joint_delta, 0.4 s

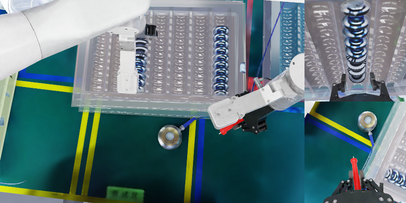R joints 86 52 -108 -107 25 13 60, 306 -103 114, -22 36 -91, 85 52 0, 13. L joints -86 29 108 -81 27 -27 -59, 495 140 87, 22 2 -98, -7 100 0, 50. Camera 149 14 890, 23 9 -97, 12 -99 -6

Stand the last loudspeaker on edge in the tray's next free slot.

R414568498557569328452487 L488504495492488496489501
